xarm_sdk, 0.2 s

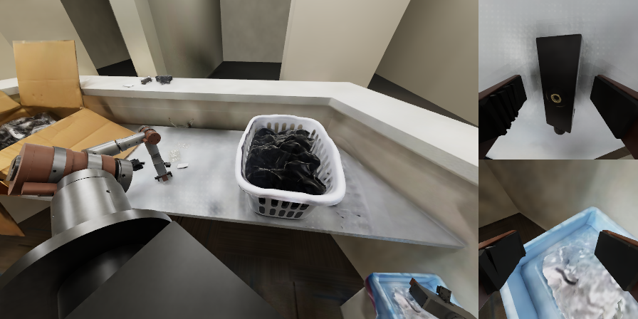R 663 -445 -68, 75 2 -66, 1 -100 -1, 72. L 398 773 27, -1 0 -100, -38 -93 1, 65. Base. Head 36 41. Camera 135 46 707, 61 44 -66, 59 -81 0
right.set_servo_cartesian([663.0, -445.3, -68.4, -178.7, -48.6, -0.1])
right.set_gripper_position(848)
left.set_servo_cartesian([398.3, 772.6, 27.1, 179.7, 0.5, -22.2])
left.set_gripper_position(767)
base.move(0.0, 0.0, 0.0)
head.move(36.4, 41.3)

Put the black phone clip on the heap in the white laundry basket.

right.set_servo_cartesian([662.9, -445.0, -68.5, -178.7, -48.6, -0.1])
left.set_servo_cartesian([398.3, 772.5, 25.7, 179.7, 0.5, -22.2])
left.set_gripper_position(762)
